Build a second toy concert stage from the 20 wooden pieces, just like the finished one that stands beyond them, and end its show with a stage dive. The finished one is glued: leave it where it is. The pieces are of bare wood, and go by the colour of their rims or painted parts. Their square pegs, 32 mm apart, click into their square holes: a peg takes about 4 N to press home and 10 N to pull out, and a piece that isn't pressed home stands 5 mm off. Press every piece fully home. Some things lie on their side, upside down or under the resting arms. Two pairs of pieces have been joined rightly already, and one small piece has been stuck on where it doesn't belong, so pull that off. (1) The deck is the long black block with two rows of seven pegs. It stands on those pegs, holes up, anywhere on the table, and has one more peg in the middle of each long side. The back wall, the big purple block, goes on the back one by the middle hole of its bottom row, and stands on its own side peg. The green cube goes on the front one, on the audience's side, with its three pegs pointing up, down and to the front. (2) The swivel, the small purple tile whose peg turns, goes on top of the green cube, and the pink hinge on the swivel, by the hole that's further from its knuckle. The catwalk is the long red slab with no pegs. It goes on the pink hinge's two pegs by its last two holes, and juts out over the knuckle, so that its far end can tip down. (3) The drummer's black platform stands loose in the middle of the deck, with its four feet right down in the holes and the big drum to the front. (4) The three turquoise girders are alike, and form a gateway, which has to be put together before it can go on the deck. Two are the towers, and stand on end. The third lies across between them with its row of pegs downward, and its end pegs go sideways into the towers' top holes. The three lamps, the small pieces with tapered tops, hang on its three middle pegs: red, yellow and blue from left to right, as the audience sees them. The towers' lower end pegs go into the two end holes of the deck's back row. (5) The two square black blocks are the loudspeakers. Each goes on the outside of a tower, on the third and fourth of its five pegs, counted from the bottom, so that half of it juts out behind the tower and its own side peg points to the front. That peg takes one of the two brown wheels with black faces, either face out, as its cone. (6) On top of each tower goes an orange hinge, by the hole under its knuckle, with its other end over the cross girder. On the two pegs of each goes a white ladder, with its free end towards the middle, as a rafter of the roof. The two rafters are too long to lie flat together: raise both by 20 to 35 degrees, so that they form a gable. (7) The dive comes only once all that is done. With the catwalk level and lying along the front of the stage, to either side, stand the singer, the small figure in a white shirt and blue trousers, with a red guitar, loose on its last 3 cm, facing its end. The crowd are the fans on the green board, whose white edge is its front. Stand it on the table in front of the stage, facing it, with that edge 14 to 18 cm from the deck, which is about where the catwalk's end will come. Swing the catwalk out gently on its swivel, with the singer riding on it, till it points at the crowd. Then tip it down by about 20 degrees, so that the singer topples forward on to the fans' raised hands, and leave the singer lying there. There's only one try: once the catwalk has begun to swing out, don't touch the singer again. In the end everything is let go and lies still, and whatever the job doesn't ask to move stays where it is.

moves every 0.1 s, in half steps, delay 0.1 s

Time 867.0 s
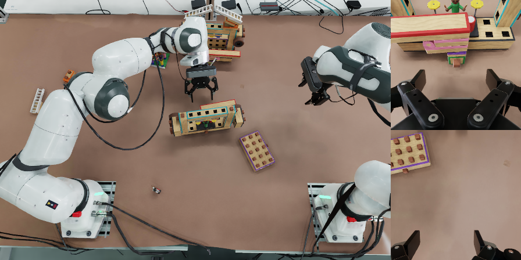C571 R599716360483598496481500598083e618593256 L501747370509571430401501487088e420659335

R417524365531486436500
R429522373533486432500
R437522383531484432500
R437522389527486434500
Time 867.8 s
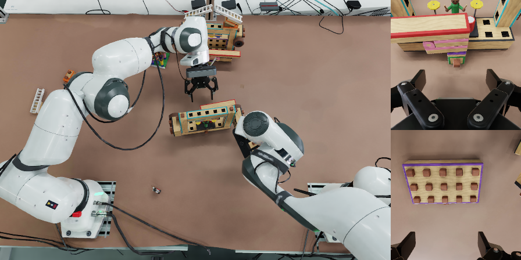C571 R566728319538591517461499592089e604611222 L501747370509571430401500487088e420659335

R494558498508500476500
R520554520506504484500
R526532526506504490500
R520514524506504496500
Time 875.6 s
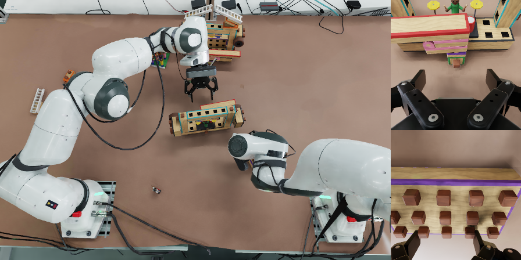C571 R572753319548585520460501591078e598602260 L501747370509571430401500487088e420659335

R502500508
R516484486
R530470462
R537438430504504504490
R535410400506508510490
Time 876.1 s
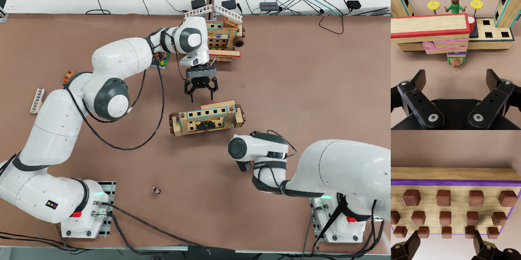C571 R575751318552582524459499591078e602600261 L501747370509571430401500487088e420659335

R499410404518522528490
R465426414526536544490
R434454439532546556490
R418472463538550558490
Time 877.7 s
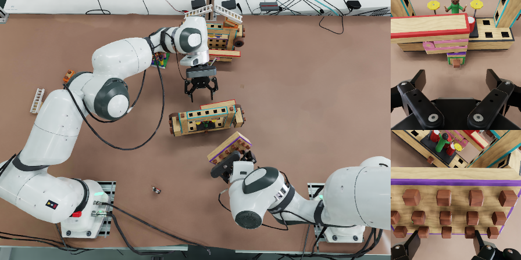C571 R534737304504575566574454549078e609597252 L501747370509571430401500487088e420659335

R380524515533536580490
R384536519531534582490
R392560539527526570490
R398578557524518558490
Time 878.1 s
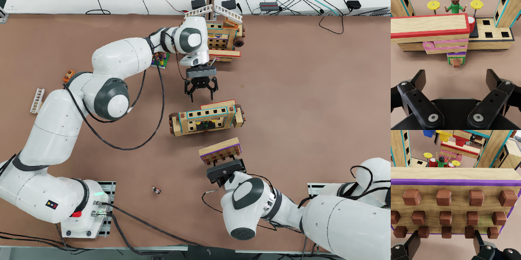C571 R521742304492565576595482525078e598607238 L501747370509571430401500487088e420659335

R413572587520508538490
R427558609514502524490
R441534610510498514490
R449514602506496510490
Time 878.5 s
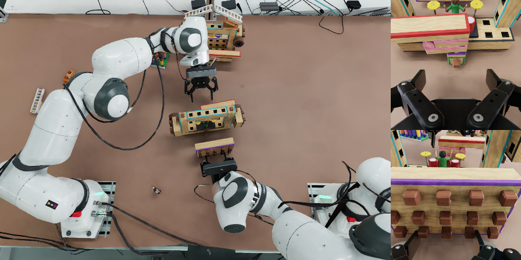C571 R514755314488557581598496518078e586624225 L501747370509571430401500487088e420659335

R455492568502496510490
R500500500500500500490
R500500500
R502500492
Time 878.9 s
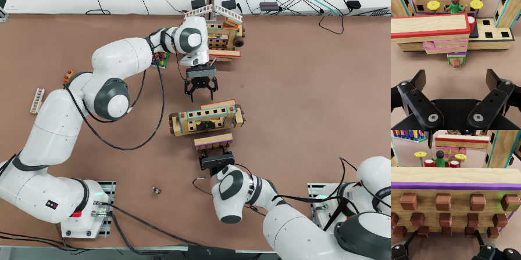C571 R513757319489555583598495517078e581629226 L501747370509571430401500487088e420659335

R500498492
R500498492
R500498494
R500498494
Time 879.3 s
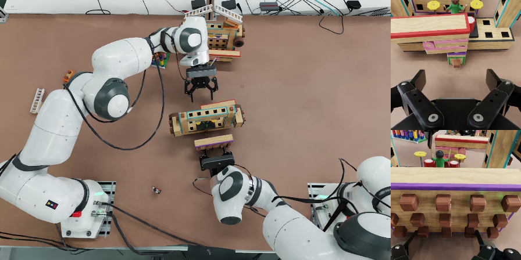C571 R514757319489554583598494517078e582629226 L501747370509571430401500487088e420659335

R500498494
R500498494
R500498494
R500492494
R500484494
R494482502496498502490
R490480512492498502490
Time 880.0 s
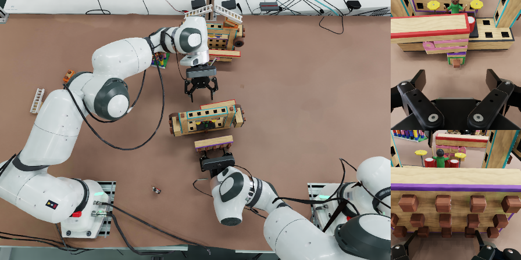C571 R514757318488555583598494517078e582629225 L501747370509571430401500487088e420659335

R486478522488496502490
R482478530486496504490
R482478534484498504490
R482478536484498502490
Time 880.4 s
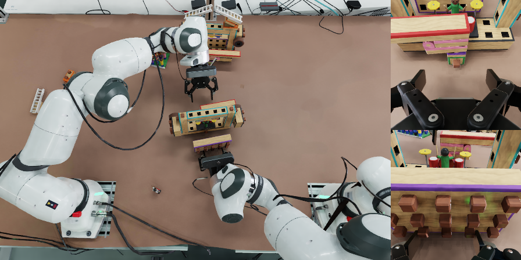C571 R512757318486559579598496520078e582629226 L501747370509571430401500487088e420659335

R484480534484498502490
R482480530486498502490
R486484524490498502490
R488488518494498502490
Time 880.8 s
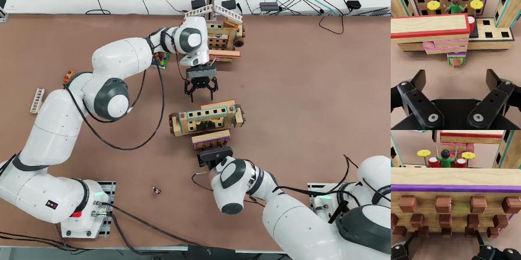C571 R510757322485565575598498521078e581627230 L501747370509571430401500487088e420659335

R488488514
R490488514
R490488512
R490488512
R490488512
R490488514
R490488512
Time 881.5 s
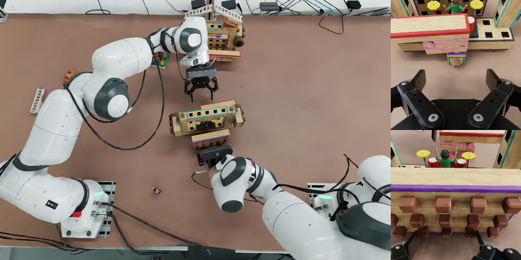C571 R510757322485565574598499521078e580627231 L501747370509571430401500487088e420659335

R490488512
R492488506
R494490500
R498494494
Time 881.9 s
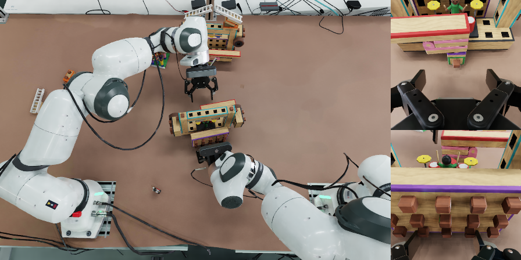C571 R509756324484566574598499522078e580626233 L501747370509571430401500487088e420659335

R500498492
R504500494
R506502498
R506500500
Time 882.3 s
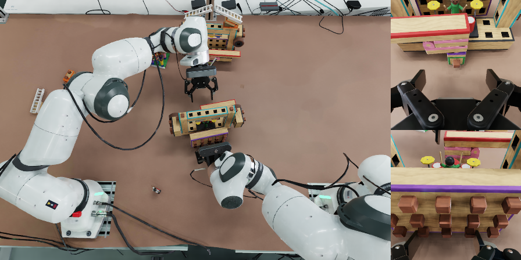C571 R508756323483566573597500523078e580625234 L501747370509571430401500487088e420659335

R506500500
R504500500
hold
hold
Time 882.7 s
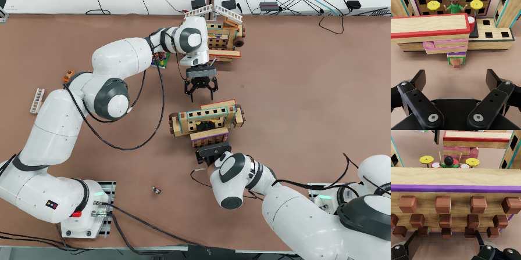C571 R509756324484566574597499522078e580625234 L501747370509571430401500487088e420659335

L500512488500500500460
L502522476500498500460
L502536462500498500460
L500540450498498500472
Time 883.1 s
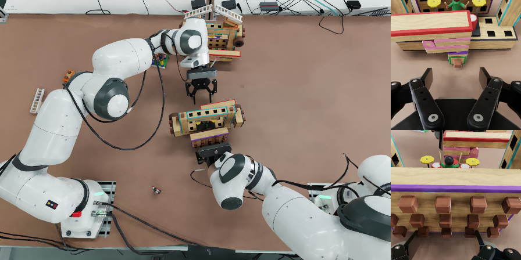C571 R509756323484566574598499522078e580625233 L502751368510571431401500486056e420658335

L498536450498498500486
L496528454
L496518464
L496510472
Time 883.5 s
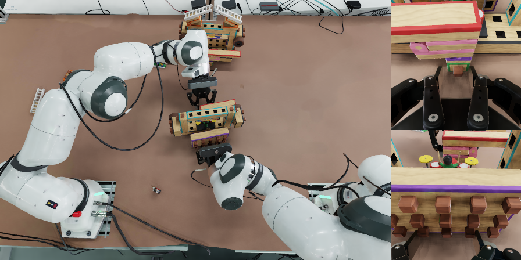C571 R509756323484566574598499522078e580625233 L503757362510571430401499485042e419656334

L498500484
L498494492
L498492496
L500492498
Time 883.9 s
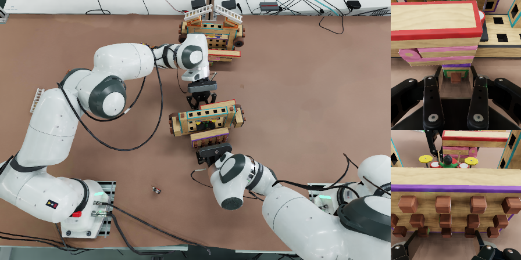C571 R509756323484566574598499522078e580625233 L502759359509571430401499485042e419654334

L500492500
L502494500
L500494500
hold
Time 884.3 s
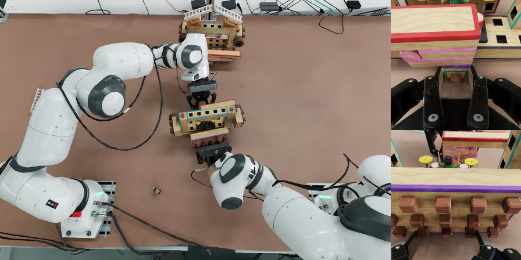C571 R509756323484566574598499522078e580625233 L502758359510571430401500485042e419653334

hold
hold
hold
hold
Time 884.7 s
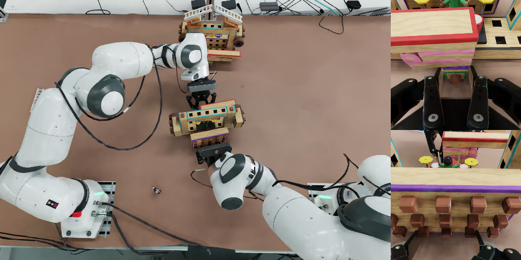C571 R509756323484566574598499522078e580625233 L502757359511570430401500485042e418653334

L500502500500498500460
L500502500500498500460
L498502500500500502460
L498502500500500502468
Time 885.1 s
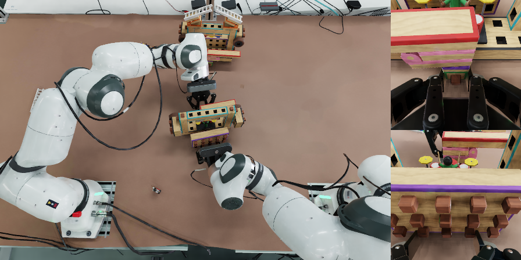C571 R509756323484566574598499522078e580625233 L502757359511570430401501485032e418652334

L498502500500500502468
L498502500500500502468
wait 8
R498502508
R498502514498500500490
R498504518
R496504522498502498490
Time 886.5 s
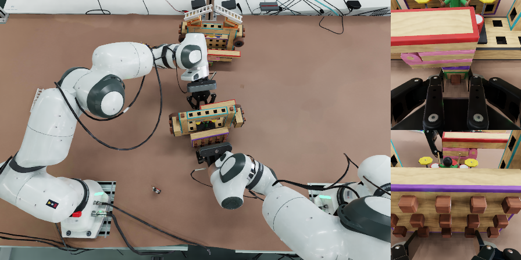C571 R509755324484566574598500522078e580625233 L502757359511571430401501485032e419652334

R496506522
R494506520
R492506518
R490506514
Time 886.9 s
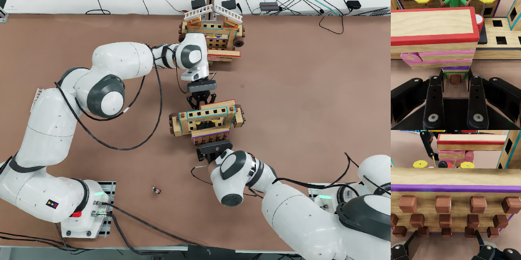C571 R510755326485566574598500520078e580626234 L502757359511571430401500485032e419652334

R488506510
R486506508
R486506508
R486506508
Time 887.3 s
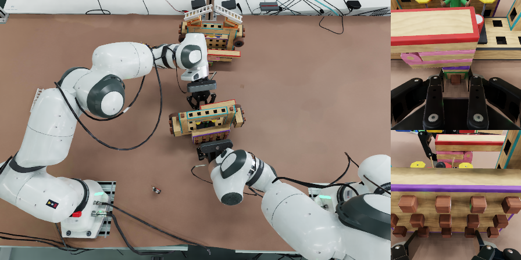C571 R510755327485566574598500520078e579626234 L502757359511571430401500485032e419652334

R488506506
R490506504
R494504500
R498502502
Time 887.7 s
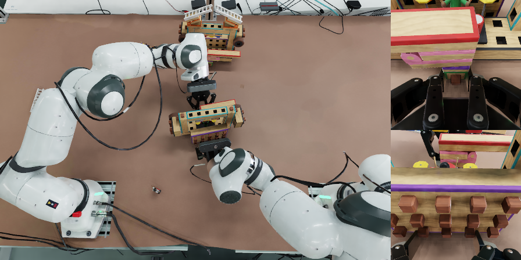C571 R508756328485567573598499521078e578626236 L502757359511571430401500485032e419652334

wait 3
R500498502
hold
R498500502
R496502502
R494502502
R492504502
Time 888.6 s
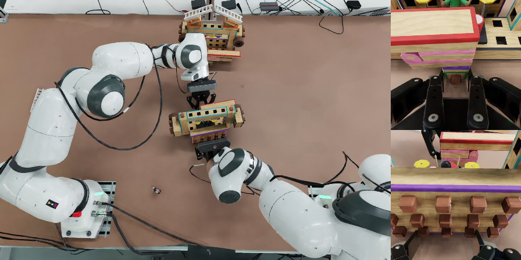C571 R508756328485567573598499521078e578626236 L502757359511571430401500485032e419652334

R492504502
R492504502
R492502500
R492502498
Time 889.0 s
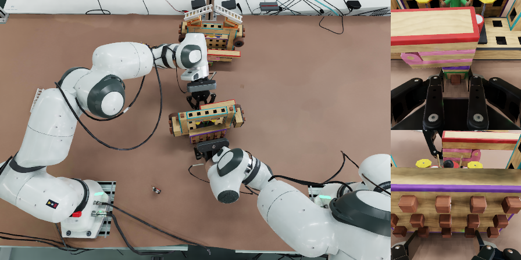C571 R507757328485566573598499521078e577627236 L502757359511570430401500485032e419653334

R492504494
R490504492
R490504492
R490504492
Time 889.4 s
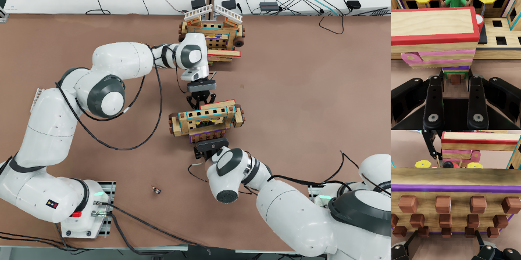C571 R507757329485566574598499520078e577628236 L502757359511570430401500485032e419653334

R490504492
R490504492
R490504492
R490504492
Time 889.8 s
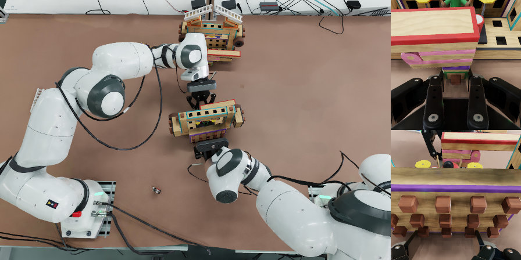C571 R507757329486566574598499520078e577628236 L502757359511570430401500485032e419653334

R490504492
R490504492
R490504492
R490504492
R490504492
R490504492
R490504492
R494500494498500502490
R498498496500504502490 L500500498
hold
R500498498500506502490 L500500496
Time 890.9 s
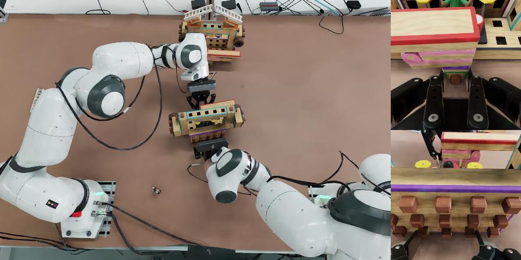C571 R507757329487565574598499519078e577628236 L502757359511570430401500485032e419653334

R500498498500506502490 L500500496
R500498498500506500490 L500500496
L500500496
L500500496
